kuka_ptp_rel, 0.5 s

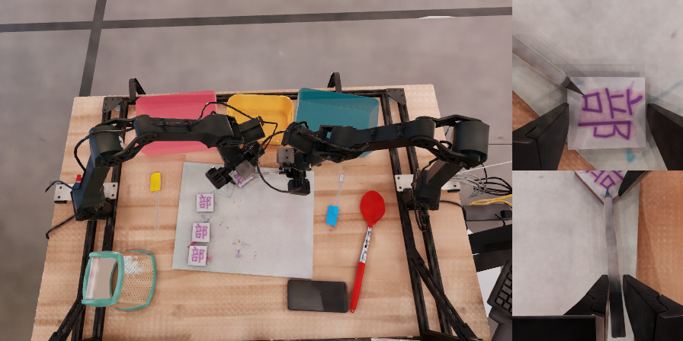R joints -18 100 52 -13 -9 -15, 94 -82 58, 0 52 -85, 100 0 0, 8. L joints 20 127 87 -46 16 70, 96 44 20, -23 -18 -96, -62 78 0, 53. Camera -220 -9 972, 33 1 -94, -3 -100 -2

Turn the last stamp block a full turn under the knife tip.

R: PTP_REL {A1 1.40, A2 -5.12, A3 -3.64, A4 0.18, A5 2.50, A6 3.64}
R: GRIP(0.5)
L: PTP_REL {A1 0.18, A2 0.03, A3 -0.09, A4 -0.04, A5 0.21, A6 0.53}
L: GRIP(41.4)
